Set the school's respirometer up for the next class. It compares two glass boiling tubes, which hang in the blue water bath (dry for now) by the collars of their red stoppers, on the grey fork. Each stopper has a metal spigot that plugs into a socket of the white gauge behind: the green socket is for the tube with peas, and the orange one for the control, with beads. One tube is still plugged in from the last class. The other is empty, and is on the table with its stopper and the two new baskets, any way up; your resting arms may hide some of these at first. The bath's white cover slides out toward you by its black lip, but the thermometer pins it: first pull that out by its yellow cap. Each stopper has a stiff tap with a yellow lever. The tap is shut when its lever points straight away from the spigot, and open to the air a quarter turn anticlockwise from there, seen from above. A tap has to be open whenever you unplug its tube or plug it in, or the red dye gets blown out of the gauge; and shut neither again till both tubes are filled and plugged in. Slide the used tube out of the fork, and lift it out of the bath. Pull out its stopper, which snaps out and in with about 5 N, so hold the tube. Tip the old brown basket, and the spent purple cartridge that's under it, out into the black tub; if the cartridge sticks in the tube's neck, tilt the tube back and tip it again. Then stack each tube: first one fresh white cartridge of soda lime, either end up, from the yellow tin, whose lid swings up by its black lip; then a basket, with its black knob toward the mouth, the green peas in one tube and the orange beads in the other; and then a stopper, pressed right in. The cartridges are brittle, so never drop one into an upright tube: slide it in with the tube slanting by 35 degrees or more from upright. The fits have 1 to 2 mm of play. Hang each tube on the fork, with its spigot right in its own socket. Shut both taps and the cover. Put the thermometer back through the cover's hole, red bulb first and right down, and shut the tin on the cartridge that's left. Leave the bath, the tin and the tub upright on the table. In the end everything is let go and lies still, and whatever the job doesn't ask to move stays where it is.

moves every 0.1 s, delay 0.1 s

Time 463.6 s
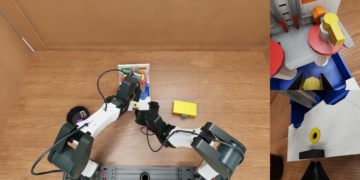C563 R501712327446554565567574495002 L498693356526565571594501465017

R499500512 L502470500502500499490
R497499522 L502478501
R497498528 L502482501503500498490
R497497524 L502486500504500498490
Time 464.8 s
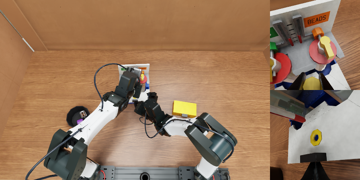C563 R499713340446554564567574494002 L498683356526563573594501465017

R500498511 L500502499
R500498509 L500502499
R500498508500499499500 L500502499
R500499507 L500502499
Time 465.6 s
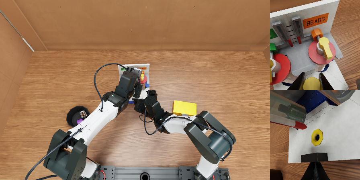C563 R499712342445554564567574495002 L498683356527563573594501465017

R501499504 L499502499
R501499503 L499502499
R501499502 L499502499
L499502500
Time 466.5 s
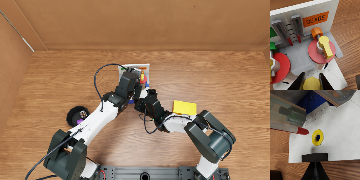C563 R499712343445554564567574495002 L498684356527563573594501465017

hold
L498505498499499501490
L496509497498499501490
L496511496
L496508497
L497505498
L498504500
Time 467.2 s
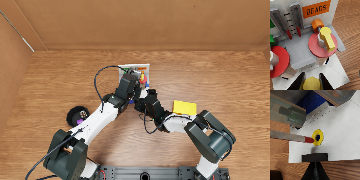C563 R499712343445554564567574495002 L497687354526565571594501465017

L499506501
L499508501
L500505502
L500502503501500500490
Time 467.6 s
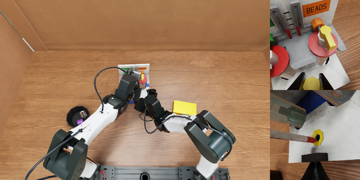C563 R499712343445554564567574495002 L497687354527564572594501465017

L500502503
L500503502
L499505501
L499505501
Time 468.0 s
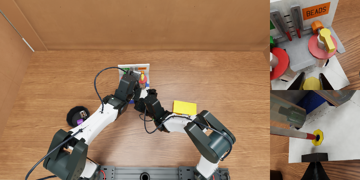C563 R499712343445554564567574495002 L498687355527562573594501465017

L500505501
L500505501
L500505501
L500505500
L500505500
L500505500
L500504501
L500503500
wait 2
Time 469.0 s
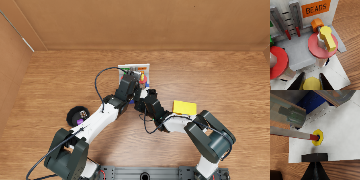C563 R499712343445554564567574495002 L498688355527563573594501465017

hold
L499501501
L499504501
L499507500
L499510500
L499509500
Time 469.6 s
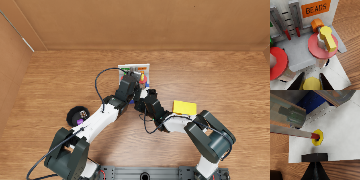C563 R499712343445554564567574495002 L498689355527562573594501465017

L499509499
L500509500
L500508500
L500504500
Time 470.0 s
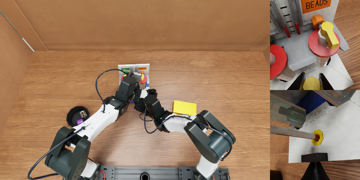C563 R499712343445554564567574495002 L497691355527563573593502464017

hold
hold
R503497489 L500500500499499499504
R507493477
R517491467501501498500 L500504500
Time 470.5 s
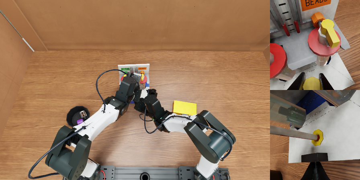C563 R500712343446554564568573495002 L497691355527563573593502464017

R524489460503500496500 L500507501
R517493466502499496500 L500508500
R520494468502498495500 L500512500
R525494467502498495500 L500514501
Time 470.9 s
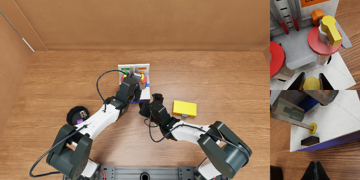C563 R507707335450554568569572494002 L498693355526563573594502465018

R521495471502498496500 L500513500
R511496479501497497500 L500514500
R504502483499496497500 L500514501
R502506483498496497500 L500515500
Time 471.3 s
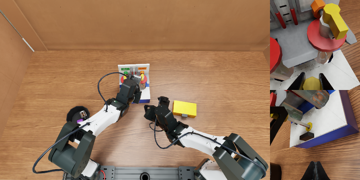C563 R513704331453554570571570495002 L498698355526563573594502465017

R500506485499496498500 L500511501
R500507486499496498500 L500505500500500499526
R499507485499496498500 L500502500500500499526
R499507485499496499500 L499501500500500500515
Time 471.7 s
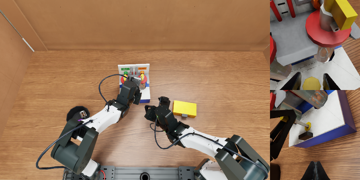C563 R514703330453554570572569495002 L498701356527563573593501465035

R499507485499496499500
R498505490499497499500
R498502494
R498500497 L500492494
